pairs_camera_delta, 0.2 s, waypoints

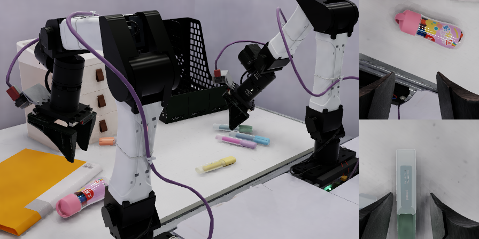R 160 8 1476, -64 64 41, 21 -37 90, 45. L -218 64 995, -21 88 43, 31 -36 88, 53. Camera 580, 0 -93 -37

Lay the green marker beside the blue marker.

R: position x=+1 y=+9 z=-2 rotation rx=+0.0 ry=+0.8 rz=-0.4 grip=+1 | L: position x=+0 y=+0 z=+0 grip=-1
